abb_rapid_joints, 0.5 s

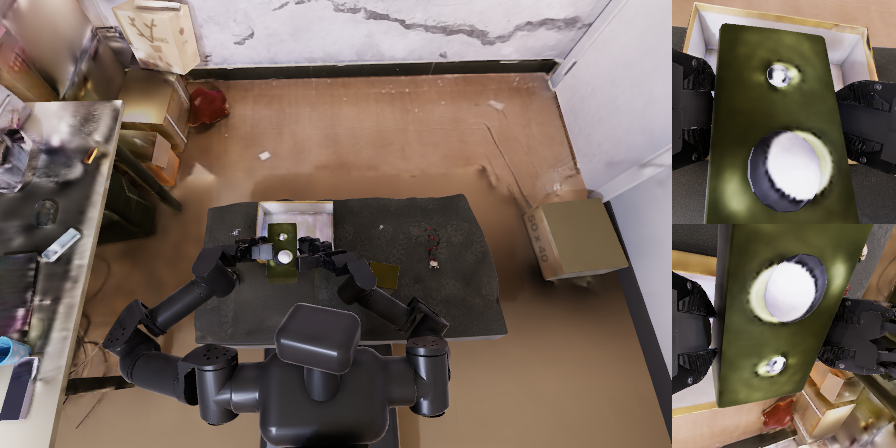R joints -21 -20 52 -113 36 41 45, 443 86 195, 45 59 -67, 84 -4 54, 0. L joints -32 65 -50 -126 -4 45 -46, 442 219 202, 37 -29 -88, -93 -3 -37, 0. Camera 62 -24 1437, 35 -2 -94, -3 -100 1
T_ROB_R: MoveAbsJ [-21.1,-19.7,52.2,-113.4,36.5,40.8,44.7], vmax, fine, tool0;
T_ROB_R: g_MoveTo 0.0;
T_ROB_L: MoveAbsJ [-31.8,65.3,-50.2,-126.2,-3.6,44.6,-46.4], vmax, fine, tool0;
T_ROB_L: g_MoveTo 0.0;

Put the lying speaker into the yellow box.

T_ROB_R: MoveAbsJ [-28.6,-15.2,51.6,-102.4,31.2,35.5,43.4], vmax, fine, tool0;
T_ROB_L: MoveAbsJ [-39.3,57.3,-52.5,-113.9,-6.8,37.1,-51.9], vmax, fine, tool0;
